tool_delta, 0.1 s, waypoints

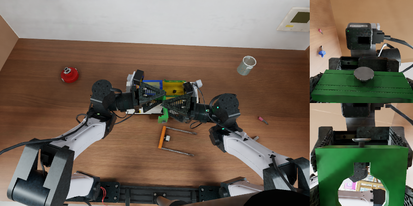R 50 582 280, -99 -2 15, 1 99 17, 76. L 30 576 313, 99 -2 11, 0 -99 -17, 76. Camera 836, 2 89 45, 100 -2 0

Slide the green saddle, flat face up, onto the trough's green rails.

R500500500501500500459 L500500500501500500464
